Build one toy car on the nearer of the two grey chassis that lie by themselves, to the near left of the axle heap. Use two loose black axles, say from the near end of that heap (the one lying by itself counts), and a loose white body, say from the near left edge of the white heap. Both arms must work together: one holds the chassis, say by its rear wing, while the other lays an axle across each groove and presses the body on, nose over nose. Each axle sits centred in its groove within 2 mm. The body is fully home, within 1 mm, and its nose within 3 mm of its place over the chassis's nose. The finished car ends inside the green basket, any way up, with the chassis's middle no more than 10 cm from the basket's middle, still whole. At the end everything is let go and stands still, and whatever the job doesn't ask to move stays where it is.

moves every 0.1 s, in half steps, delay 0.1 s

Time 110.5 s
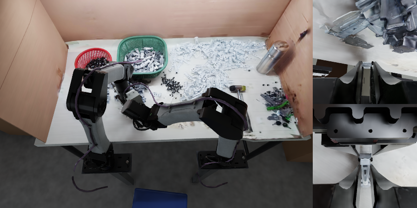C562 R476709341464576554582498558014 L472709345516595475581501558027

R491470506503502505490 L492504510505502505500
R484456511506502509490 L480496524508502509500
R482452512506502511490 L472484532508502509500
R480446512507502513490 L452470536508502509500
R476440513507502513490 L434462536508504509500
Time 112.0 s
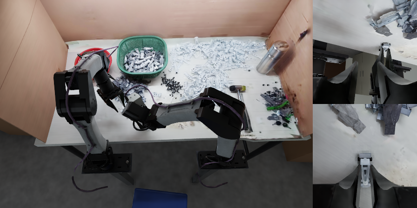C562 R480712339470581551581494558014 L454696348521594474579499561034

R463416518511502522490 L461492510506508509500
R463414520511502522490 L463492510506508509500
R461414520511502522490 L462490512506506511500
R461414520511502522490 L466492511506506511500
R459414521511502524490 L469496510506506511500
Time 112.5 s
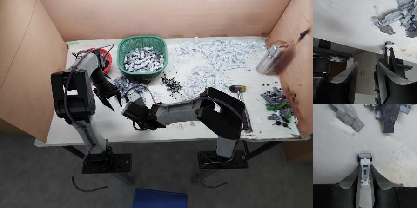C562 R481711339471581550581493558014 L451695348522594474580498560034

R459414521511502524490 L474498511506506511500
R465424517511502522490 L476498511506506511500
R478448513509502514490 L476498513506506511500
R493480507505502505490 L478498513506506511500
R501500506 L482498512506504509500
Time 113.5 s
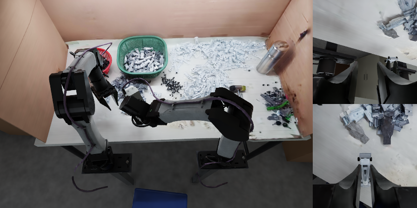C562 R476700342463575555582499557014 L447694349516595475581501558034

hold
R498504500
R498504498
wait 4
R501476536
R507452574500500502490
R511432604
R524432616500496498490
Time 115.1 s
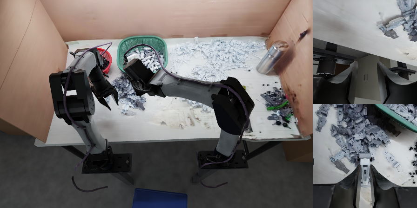C562 R476682370462570560585500553014 L447694349516596476581501558034

R518492570495486495490
R514496571495486495490
R515502573495486495490
R513504575493488497490
R513510575493488497490
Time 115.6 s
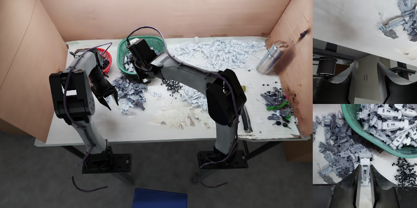C562 R479678387462570561584499554014 L447694349516596476581501558034

R514514577493488497490
R514516577495488497490
R510516549493488497490
R512518549494488499490
R510516557494486499490
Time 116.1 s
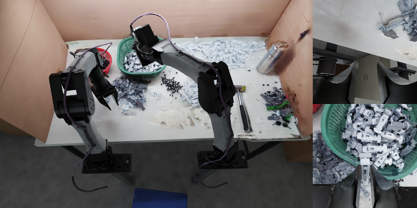C562 R481678403463570561584498554014 L447694349516596476581501558034

R511514575496488501490
R514518556496490499490
R517524554493490497490
R512526557493488497490
R507524564494488499490
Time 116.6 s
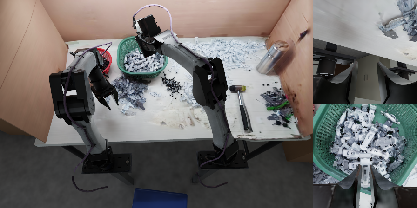C562 R482678417462568562584498554014 L447694349516596476581501558034

R517536562492490500490
R521544551491490498490
R516546540491490498490
R510538520489488498490
R507536513491488498490
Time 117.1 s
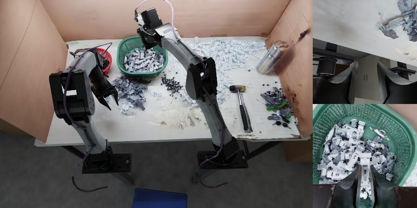C562 R483681431461567563584498555014 L447694349516596476581501558034

R509534513491490498490
R509536514492490500490
R511538516492492500490
R515540511489492498490
R514534507491492498490
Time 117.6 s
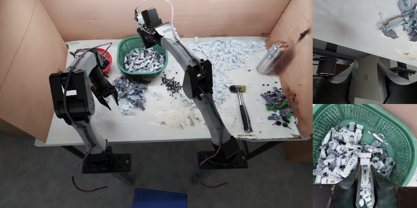C562 R483683434460568562583498556014 L447694349516596476581501558034

R511534502492492500490
R512538498492492500490
R510542500492492500490
R509526504496492501490
R506502509501492504490
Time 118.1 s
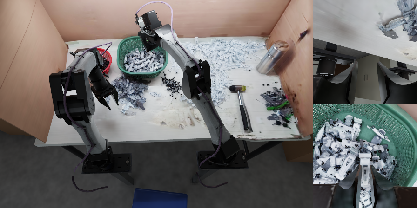C562 R484689434462571559583498556014 L447694349516596476581501558034

R504500509501492504490
R504500509501492504490
R504500509501492506490
R506504507499492504490
R504506507499494504490
R501506504
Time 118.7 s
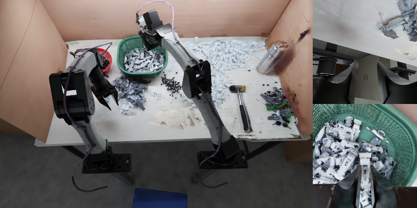C562 R485688435460571559582499557014 L447694349516596476581501558034

R496506501
R494506499
R496508499
R498510498
R500510498
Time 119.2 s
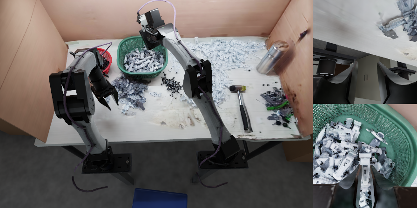C562 R485688436458570558581500559014 L447694349516596476581501558034

R500510498
R500510498500500498518
R500508498500500498518
R500502498500500498514
R500492502
R500492502
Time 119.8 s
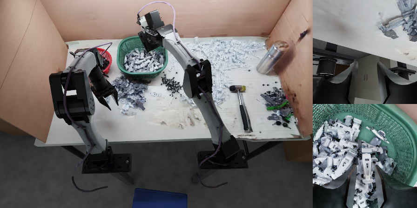C562 R485690436458571557581500559031 L447694349516596476581501558034

R502492502
R507474493
R514456487
R525436470
R537414452
R532412457
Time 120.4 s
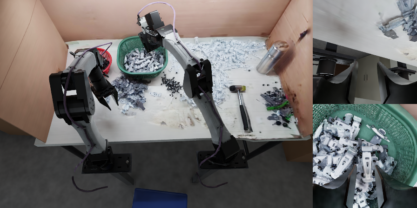C562 R486691433460573555581500559031 L447694349516596476581501558034

R517404482511502506500
R508420498514502507500
R508450498507502505500
R509460496505502503500
R509458496505502503500
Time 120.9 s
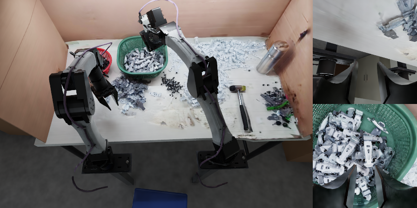C562 R488684430459572556581500559031 L447694349516596476581501558034

R509460496505502503500
R508464498505502503500
R506476499
R504494501
R502510500
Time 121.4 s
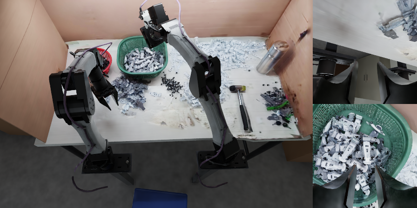C562 R489678430458570558581499559031 L447694349516596476581501558034

R500514500
R500514498
R500512500
R500512500
R498506500
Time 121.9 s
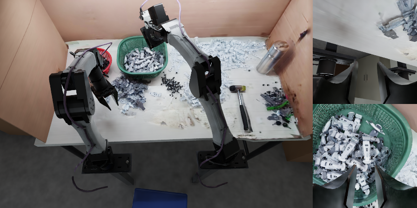C562 R489678429458570558581499559031 L447694349516596476581501558034

R498506500
R498506500
R498506500
R498506500
R498506500
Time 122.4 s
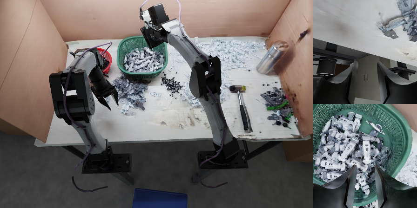C562 R489678429458570558581499559031 L447694349516596476581501558034

R498506500
R498506500
R498506500
R498506500
R498506500
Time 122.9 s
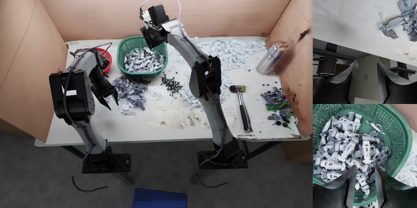C562 R489678429458570558581499559031 L447694349516596476581501558034

R498504500
R498506500
R498506500
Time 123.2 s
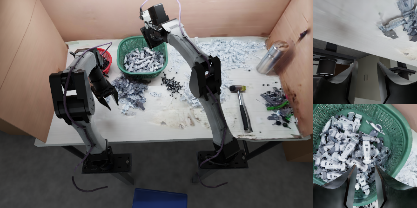C562 R489678429458570558581499559031 L447694349516596476581501558034

done
